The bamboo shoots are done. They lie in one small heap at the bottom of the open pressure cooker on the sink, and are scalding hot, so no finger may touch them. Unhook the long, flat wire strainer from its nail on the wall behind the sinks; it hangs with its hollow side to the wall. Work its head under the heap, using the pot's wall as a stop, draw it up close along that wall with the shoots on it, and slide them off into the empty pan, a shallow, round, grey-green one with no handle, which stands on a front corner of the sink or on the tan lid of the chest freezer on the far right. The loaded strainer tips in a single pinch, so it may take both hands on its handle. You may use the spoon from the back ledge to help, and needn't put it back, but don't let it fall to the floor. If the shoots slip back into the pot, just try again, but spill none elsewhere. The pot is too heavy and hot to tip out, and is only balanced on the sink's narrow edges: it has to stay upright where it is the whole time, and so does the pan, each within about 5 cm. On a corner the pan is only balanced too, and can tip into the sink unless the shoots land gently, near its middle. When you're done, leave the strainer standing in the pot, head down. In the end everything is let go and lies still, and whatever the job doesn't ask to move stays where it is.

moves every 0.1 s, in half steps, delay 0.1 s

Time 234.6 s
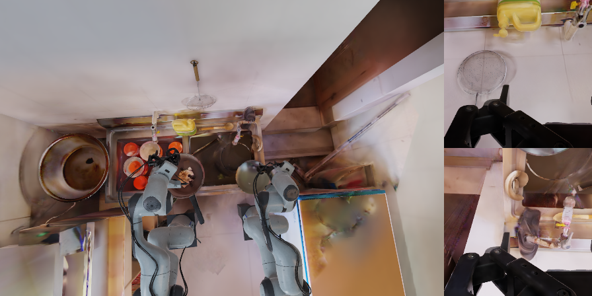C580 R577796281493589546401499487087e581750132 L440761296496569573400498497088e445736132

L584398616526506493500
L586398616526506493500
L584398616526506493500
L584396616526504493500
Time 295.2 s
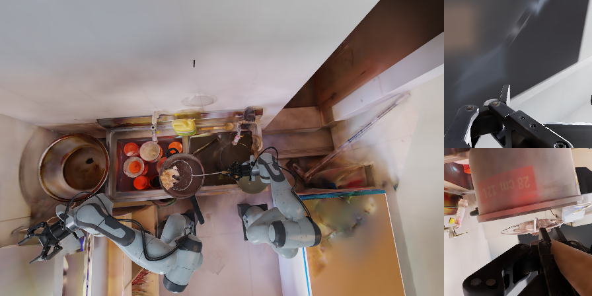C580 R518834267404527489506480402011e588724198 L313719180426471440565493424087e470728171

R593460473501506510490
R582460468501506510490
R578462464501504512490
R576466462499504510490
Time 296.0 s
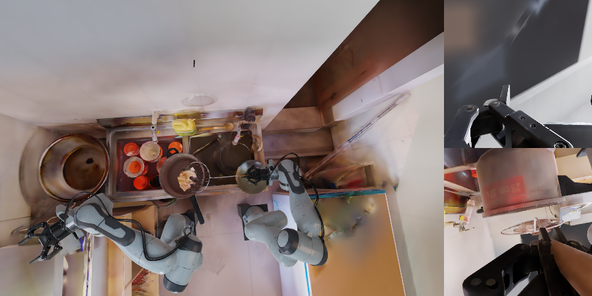C580 R545830262404528493502481402011e595725185 L313719180426471440565493424087e470728171

R575478474499502510490
R561476481501502510490
R567478483501502510490
R573482486502500508490
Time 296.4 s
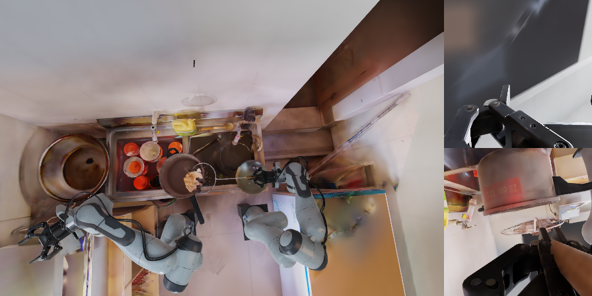C580 R555829259404527495500481402011e596726182 L313719180426471440565493424087e470728171

R585484482502500508490
R567488487502500506490
R571492490502500506490
R575494492504498506490e484490577
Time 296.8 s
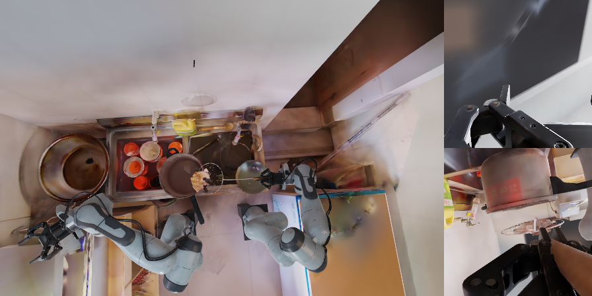C580 R566828258404526497498480402011e597726183 L313719180426471440565493424087e470728171

R587496490504496506490e477490603
R572498494504496506490
R578502496502496504490
R580506498
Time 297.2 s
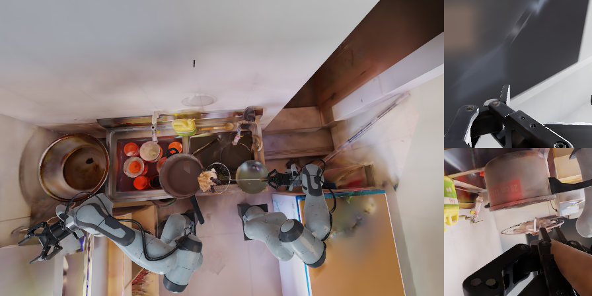C580 R577828257403526498497480402011e595725191 L313719180426471440565493424087e470728171

R590506499502496504490
R572506502
R576510508
R580514510504500502490
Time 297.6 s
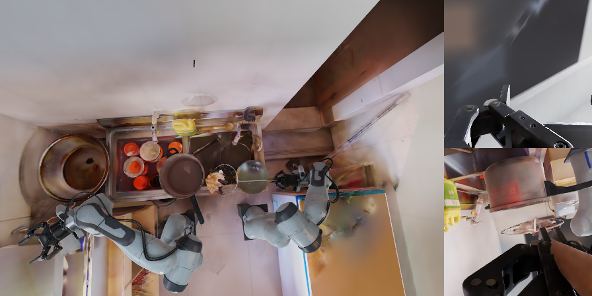C580 R589828255403526497498480402011e592726208 L313719180426471440565493424087e470728171

R592514511e507548633
R574510512e519540595
R575510512504502504490
R578508510506500506490
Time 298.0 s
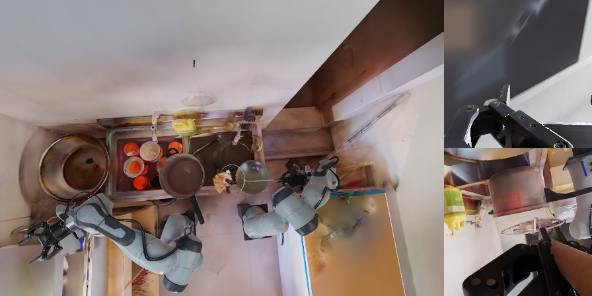C580 R601832255404528497497479402011e592731223 L313719180426471440565493424087e470728171

R586510510506500506490
R570508510506498506490e552540547
R574514510504498506490e562542539
R576516508504498506490
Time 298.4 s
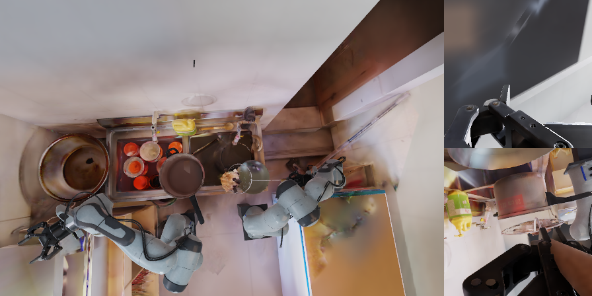C580 R612834256404529499495480402011e597736230 L313719180426471440565493424087e470728171

R588514502504496504490
R572510498504496504490e563540519
R574512498504494506490e569544516
R576516498504492506490
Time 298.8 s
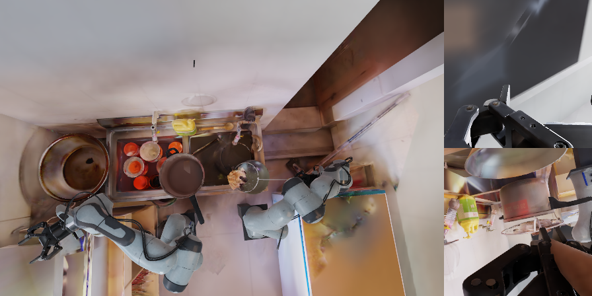C580 R624837256405530501493480402011e605740233 L313719180426471440565493424087e470728171

R588516498504494506490
R572512500504494506490e568546507
R574516500504494506490e574552502
R576518500504492506490
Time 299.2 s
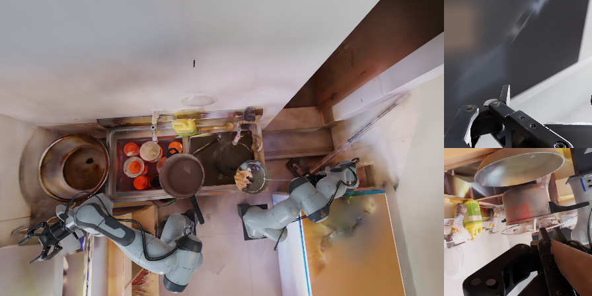C580 R635840256405532501492480402011e614745233 L313719180426471440565493424087e470728171

R588520500502494506490
R572514502502494506490e570556494
R574518502502494508490e575562490
R578518504500494508490
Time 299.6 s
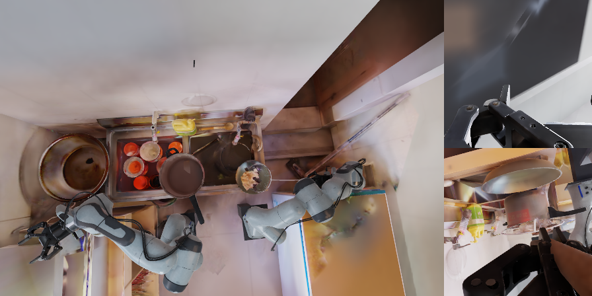C580 R647843256406533501492481402011e623751232 L313719180426471440565493424087e470728171

R584518504500496506490
R582518504500496506490e575578484
R574520504500494506490e571576480
R562516505500494508490
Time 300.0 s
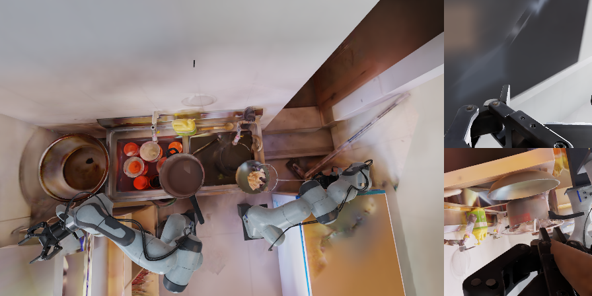C580 R659846255406535502491481402011e631758229 L313719180426471440565493424087e470728171

R546510504501494510490
R536508506501494510490
R528508507502494508490e539552484
R524508509500494508490e537546482
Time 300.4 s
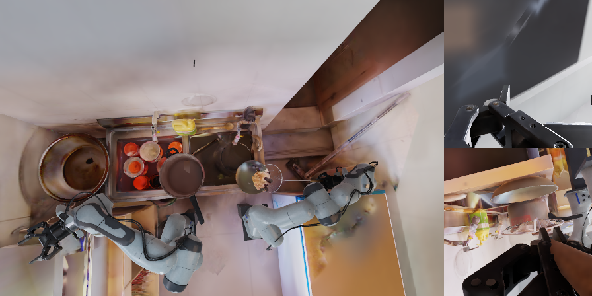C580 R666848255406535502491481402011e638764226 L313719180426471440565493424087e470728171

R520506507502494508490
R520506505502496508490
R512504505502496508490
R510504506502496508490
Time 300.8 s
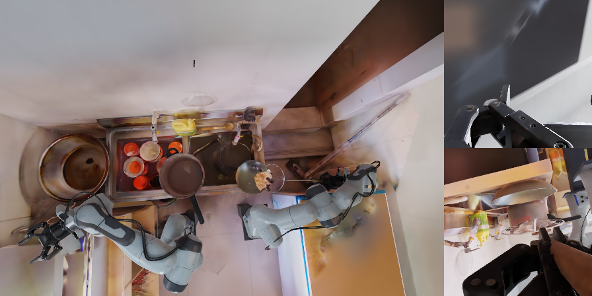C580 R670849255406535501492481402011e641767223 L313719180426471440565493424087e470728171

R508506508502494508490e525536485
R506504508502494508490e523532483
R502502508502496508490
R500502506502498508490
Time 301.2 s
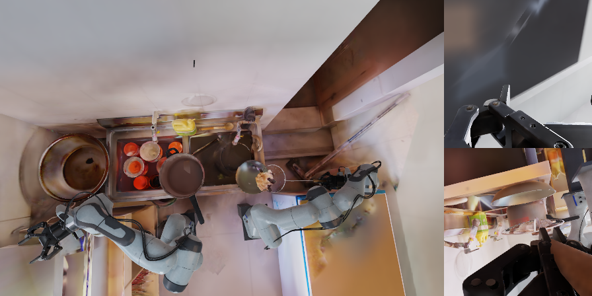C580 R672849255406535500492481402011e643769221 L313719180426471440565493424087e470728171

R498504506502498508490
R494504508502496508490
R492504510502494508490
R492504510502496506490
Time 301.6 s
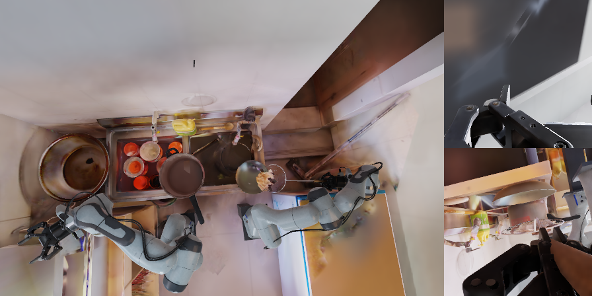C580 R673849255406534501492481402011e644770220 L313719180426471440565493424087e470728171

R496502506
hold
hold
hold
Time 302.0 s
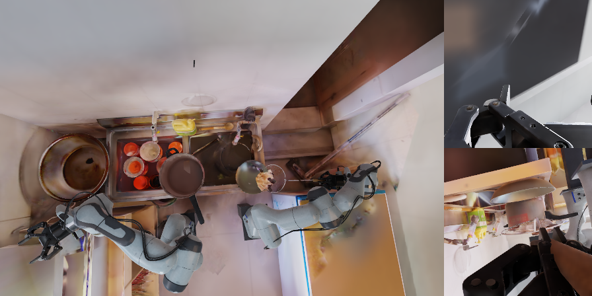C580 R672850256405532500494481402011e645772220 L313719180426471440565493424087e470728171

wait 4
R498502500
R498506500500500498490
R500514502500500494490
R502522504501500490490
R502532506499500484490
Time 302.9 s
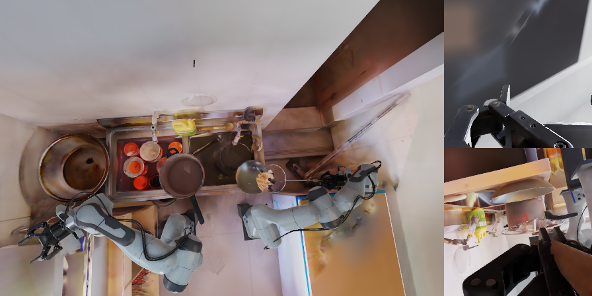C580 R672850256405532500494481402011e645772220 L313719180426471440565493424087e470728171

R502540506499500482490e491474490
R498542506499498480490e489468487
R492536506499498480490
R490524505501500482490
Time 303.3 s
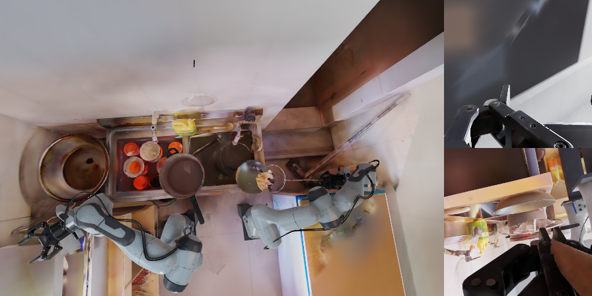C580 R674855257408539499493481402011e645772220 L313719180426471440565493424087e470728171

R486514503501502482490
R484504501499502480490
R480496499499500480490
R474486499499500478490e459420476
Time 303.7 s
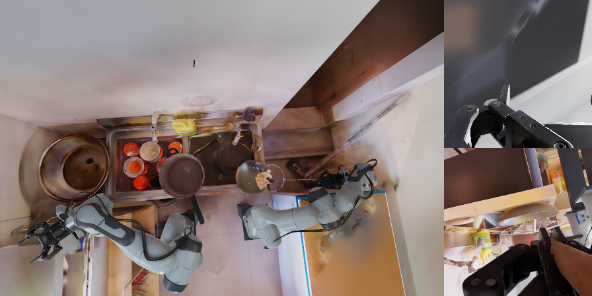C580 R674858257411545499491481402011e643768220 L313719180426471440565493424087e470728171

R470476500499500478490e455414474
R466466500499500478490
R466456498499500478490
R464454496499500478490
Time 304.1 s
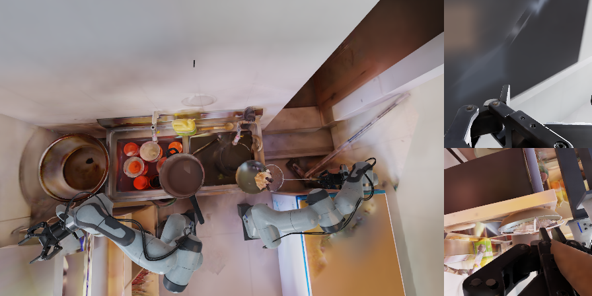C580 R673855258415552499490481402011e639760218 L313719180426471440565493424087e470728171

R462452496499500478490
R458454496499500478490
R456454496499500478490
R452456496499500476490
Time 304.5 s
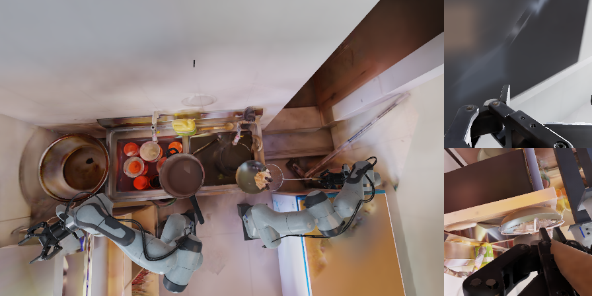C580 R670847258419559499488482402011e632751216 L313719180426471440565493424087e470728171

R450456497499498476490
R448458497499498476490
R448460495499498476490e414428466
R456470496499500480490
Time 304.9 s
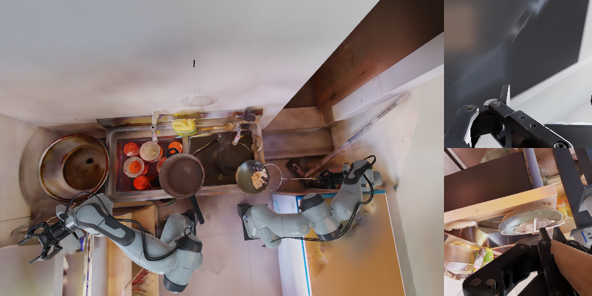C580 R665840259424565499487483402011e624742213 L313719180426471440565493424087e470728171

R462480494499500482490
R474492491499500486490
R486506491501500488490
R492514492501500490490
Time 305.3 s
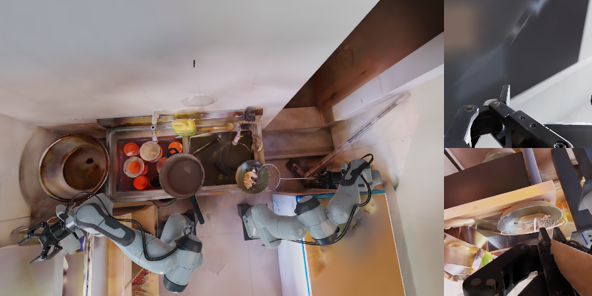C580 R661834259427568498487482402011e617736211 L313719180426471440565493424087e470728171

R494518494500500492490
R496518496500500492490
R496516496501500490490
R496512498500500492490
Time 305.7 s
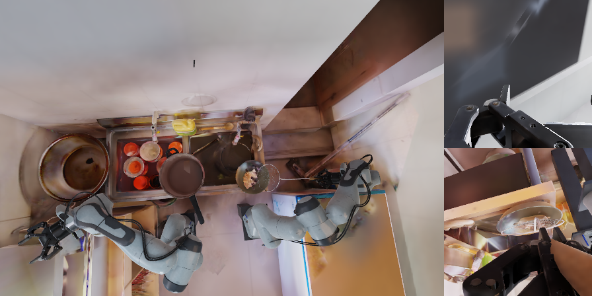C580 R660835258428569498486482403011e616736210 L313719180426471440565493424087e470728171

R496504498500500494490
hold
hold
hold
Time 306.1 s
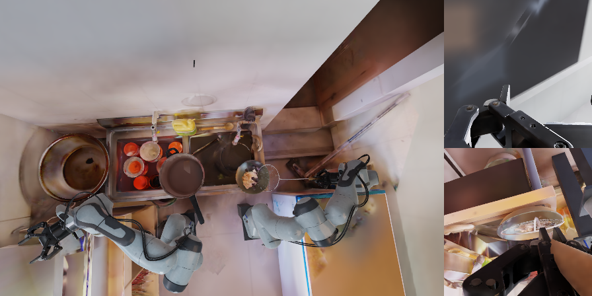C580 R660836258430571498486483403011e614735209 L313719180426471440565493424087e470728171

hold
R504502500
R504502502
R504502502
R504502502
R504502502
R504502502
R504502502
R504502502
R504502502
R504502502
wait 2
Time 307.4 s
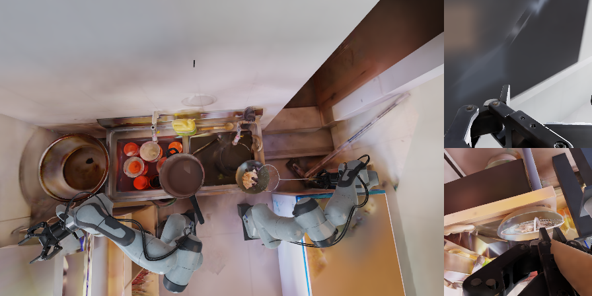C580 R660836258430571498485483403011e614734209 L313719180426471440565493424087e470728171

hold
hold
hold
hold
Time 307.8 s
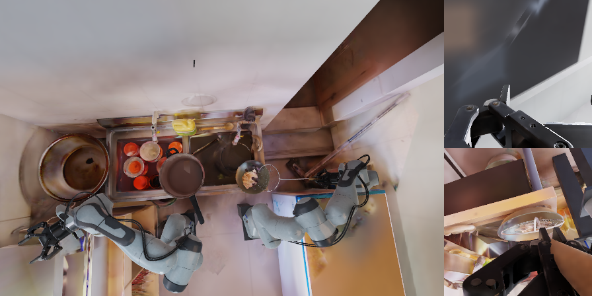C580 R660837258430571498485483403011e614735209 L313719180426471440565493424087e470728171

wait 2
R496498498
R500496498
R502494498
R510488499500500498490
R516482497500498496490
R522476495500500494490
R524472495498500492490
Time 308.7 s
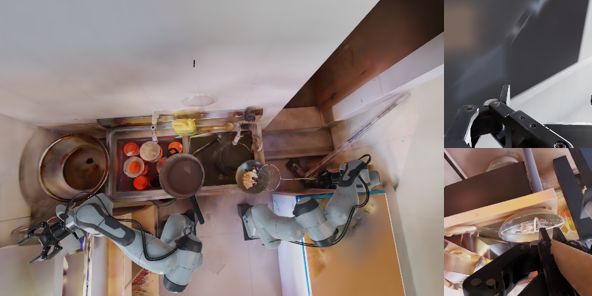C580 R662836259431573498485484402011e614735209 L313719180426471440565493424087e470728171

R522464493498500492490
R520458493499500490490
R516446491499500490490
R512440491499502488490
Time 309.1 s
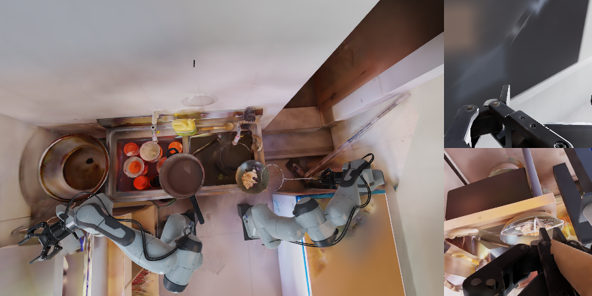C580 R666831259435576498485484402011e614734209 L313719180426471440565493424087e470728171

R510430491499502488490
R508424490499502488490
R504418490499502490490
R504416492498502492490
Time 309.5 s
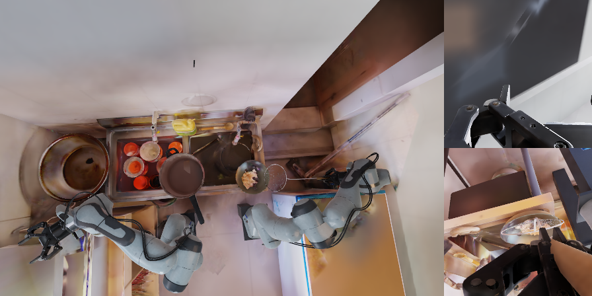C580 R668823259438578498485485402011e611732208 L313719180426471440565493424087e470728171

R502432492498502494490
R502448494
R502470494
R500484494
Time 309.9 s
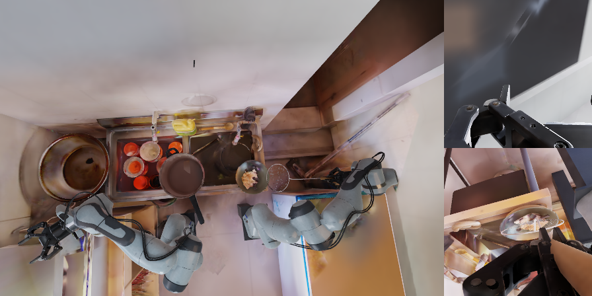C580 R668813258440580498484485402011e608731207 L313719180426471440565493424087e470728171

R500494494
R500496494
R500496494
R500496494
R500496494
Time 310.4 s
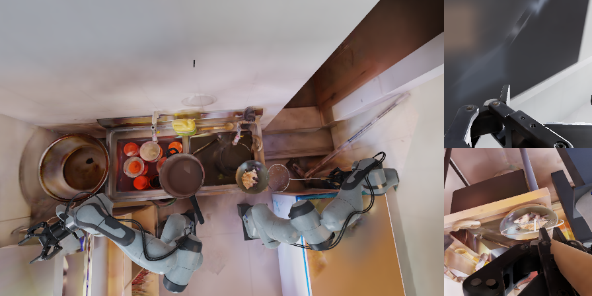C580 R668812258440580497484485402011e608731207 L313719180426471440565493424087e470728171

R500496496
R498496498
R498496500
hold
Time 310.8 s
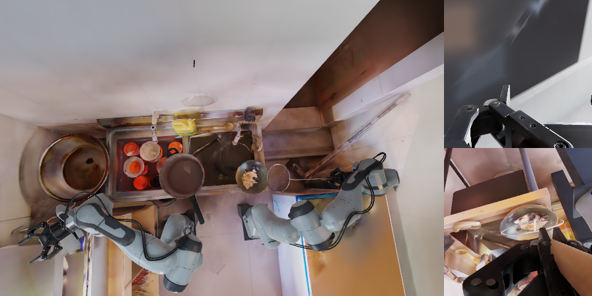C580 R669812258440580498483485403011e608731207 L313719180426471440565493424087e470728171

hold
hold
R498504500
R498504500
R498504500
R498504500
R498504500
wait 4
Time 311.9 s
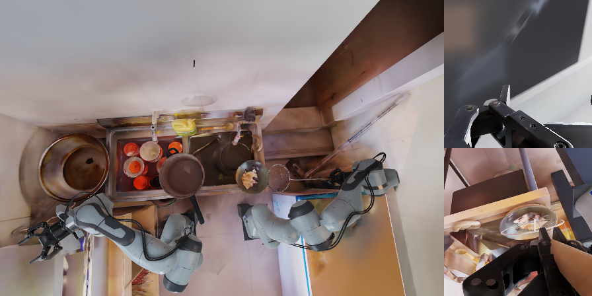C580 R668812257440580497483484403011e607730206 L313719180426471440565493424087e470728171

hold
R492494502
R484490501
R460476502
R438462503
R406442503
R382428504
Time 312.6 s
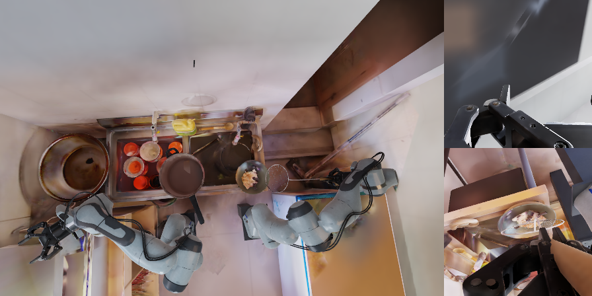C580 R664809257440580496484484403011e603729205 L313719180426471440565493424087e470728171

R362418503502502498490
R354416503
R350416502504504496490
R350418502504504496490
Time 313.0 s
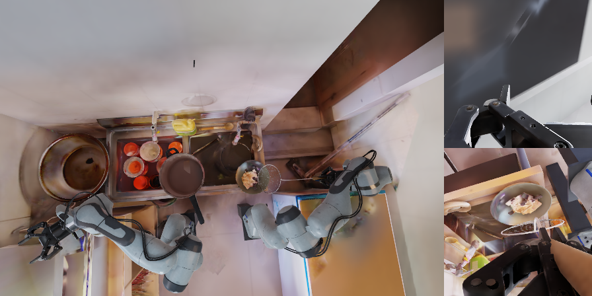C580 R644796258441581495485483403011e587724200 L313719180426471440565493424087e470728171

R352420501504504498490
R354422501504504498490
R356424501504506498490
R358424503504506498490
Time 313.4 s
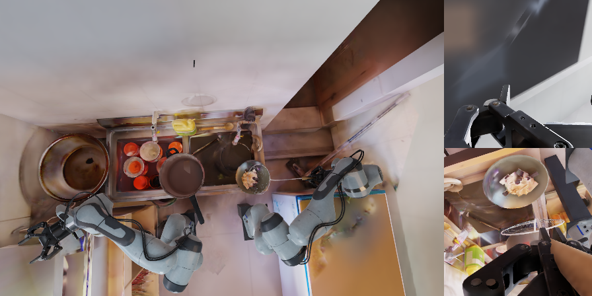C580 R626786257443582495485483403011e571723194 L313719180426471440565493424087e470728171

R372432504504504500490e415514440
R386440506e431516444
R398448507504504502490
R430464506504504504490
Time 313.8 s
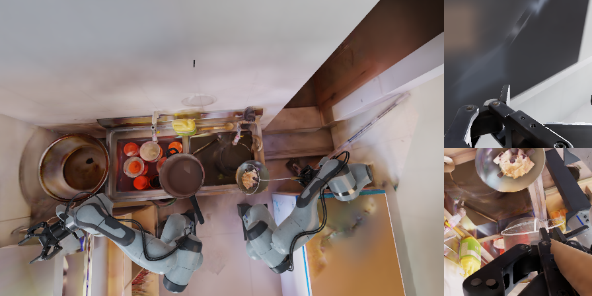C580 R608775257445583494485483403011e558725186 L313719180426471440565493424087e470728171

R433468511506506504490
R427468514504504504490
R415466518504504504490
R405468523
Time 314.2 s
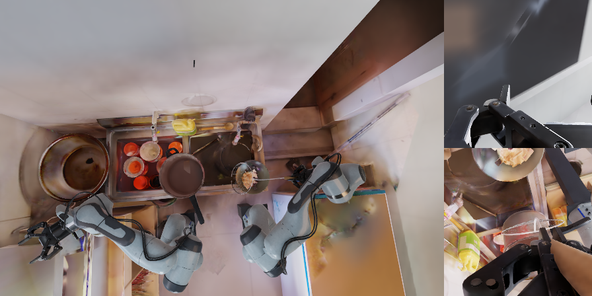C580 R598771258445583495484484403011e552727182 L313719180426471440565493424087e470728171

R399472527504504500490
R398474529e466520464
R398480529504504498490e470520462
R400484531
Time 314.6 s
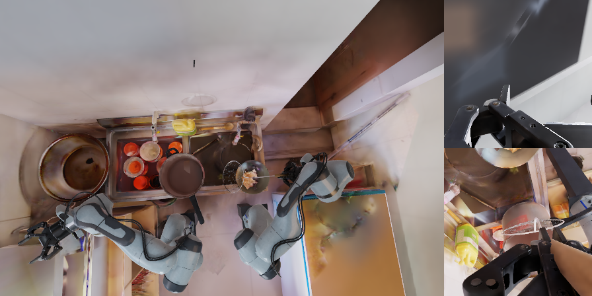C580 R583767260446584495484484403011e547729178 L313719180426471440565493424087e470728171

R402486535
R432492533504504500490
R434492535504504500490
R430492537506506500490
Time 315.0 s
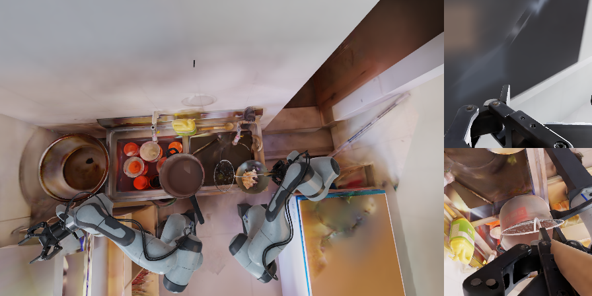C580 R570765262447585494485483403011e543732173 L313719180426471440565493424087e470728171

R416488540506506500490
R436490533506506500490
R430490531506504498490e491512478
R426488530506504498490e491512476
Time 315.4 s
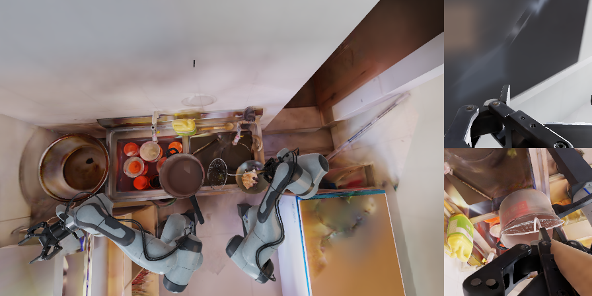C580 R559765265448585493484483403011e540734172 L313719180426471440565493424087e470728171

R412486532506504500490
R432488529506504500490
R431488527506506500490
R425488524506506500490
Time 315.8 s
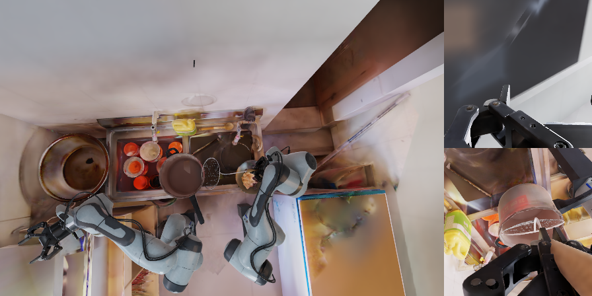C580 R547764266451587493484483403011e538736168 L313719180426471440565493424087e470728171

R413486524506506500490
R403488519506506500490
R399488513506504498490e492518468
R401488509506504498490e494518466
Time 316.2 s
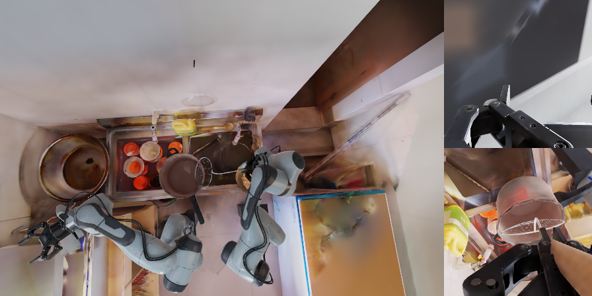C580 R536764266451587493484483403011e535738165 L313719180426471440565493424087e470728171

R402490501506504500490
R402492497506506500490
R406496495506506500490
R408508495506506498490
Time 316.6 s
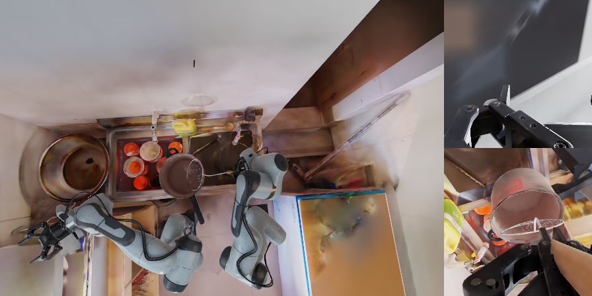C580 R521764264454588493484483403011e534742160 L313719180426471440565493424087e470728171

R410520495506506496490
R422524500506506496490e490526467
R432542505506506494490e490528469
R438554507506506492490
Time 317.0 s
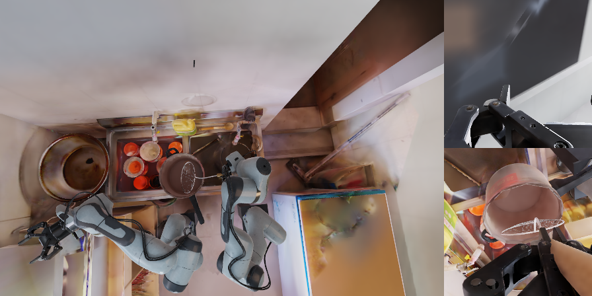C580 R509768260458590493483484403011e531746156 L313719180426471440565493424087e470728171

R447554509506504494490
R459564514504504492490
R471574519506506492490
R477574521506506492490
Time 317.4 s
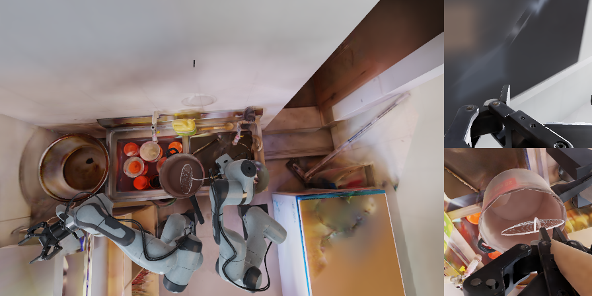C580 R502777259464593492482485403011e529750152 L313719180426471440565493424087e470728171

R483582521506506492490e489524481
R487584519506504494490e493522480
R489578517506504496490
R493576516506504498490
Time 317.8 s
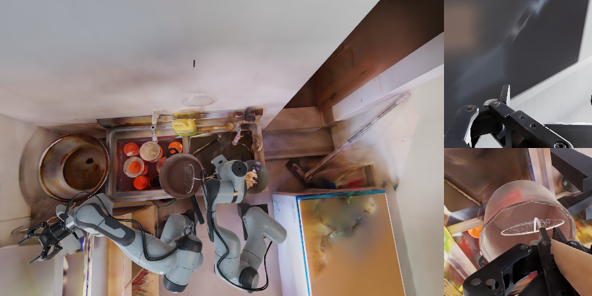C580 R500791259471595492481486403011e527754150 L313719180426471440565493424087e470728171

R497570518506504500490
R499560518508502502490
R501552518508502502490
R501542518508500504490
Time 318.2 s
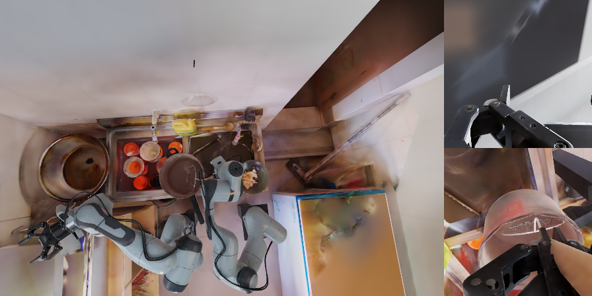C580 R501802259473596492479486403011e527757148 L313719180426471440565493424087e470728171

R499534518510500504490e503506490
R497522520510500504490e504502492
R497516518510498506490
R495512518508498506490
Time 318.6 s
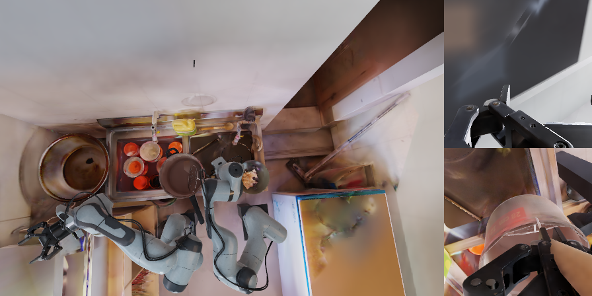C580 R502808259474596493478487403011e527758146 L313719180426471440565493424087e470728171

R497512518508498508490
R495508520508500506490
R495510520508500506490
R495512520508500506490
